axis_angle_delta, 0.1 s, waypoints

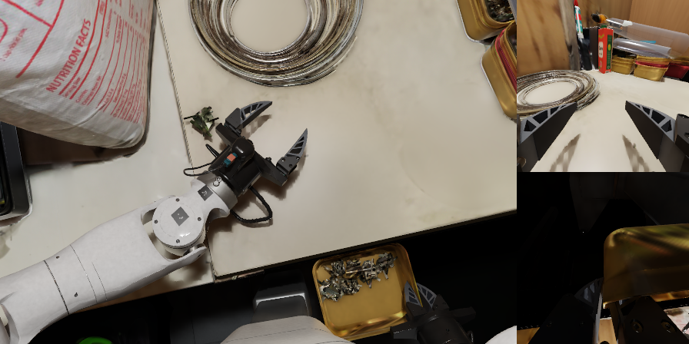R 24 -249 -33, 65 12 -75, -5 99 11, 3. L 353 -69 79, 61 -75 -27, -77 -64 5, 88. Camera 165 -43 852, 14 4 -99, -17 -98 -7

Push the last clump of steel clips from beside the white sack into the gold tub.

right position: 0.0 0.0 0.0; rotation: 0.18 -0.67 0.72 0.1; gripper: 0.0
left position: 2.5 6.1 -0.6; rotation: 0.20 0.13 0.97 12.4; gripper: 8.9
